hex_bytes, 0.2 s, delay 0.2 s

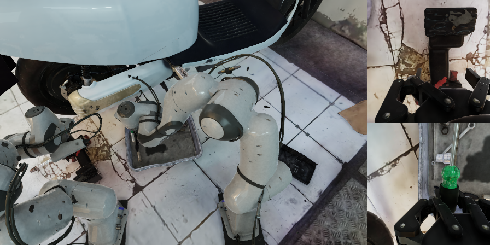R -235 1020 558, -5 96 27, 22 27 -94, 37. L -515 1004 407, 7 99 -10, -84 1 -55, 89. Camera 1113, 0 86 51, 100 0 0

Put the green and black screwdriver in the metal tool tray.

7F58048B8800800800FFE8108099017F47FF802000
